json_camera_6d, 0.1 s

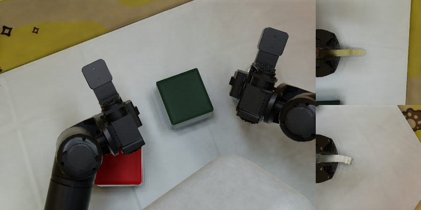R 215 -62 1032, 14 -19 97, 95 31 -7, 13. L -102 16 1014, -16 -11 98, 90 -43 10, 12. Camera 1013, 0 -22 -97
{"right": {"position": [0.215, -0.062, 1.032], "rotation": [0.291, -0.930, -0.225, 0.946, 0.315, -0.075], "gripper": 0.013}, "left": {"position": [-0.102, 0.016, 1.014], "rotation": [-0.407, -0.898, -0.167, 0.900, -0.425, 0.096], "gripper": 0.012}}

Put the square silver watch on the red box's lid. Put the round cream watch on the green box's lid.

{"right": {"position": [0.213, -0.072, 0.994], "rotation": [0.291, -0.929, -0.228, 0.947, 0.314, -0.069], "gripper": 0.003}, "left": {"position": [-0.102, 0.001, 0.990], "rotation": [-0.405, -0.894, -0.191, 0.901, -0.426, 0.084], "gripper": 0.000}}
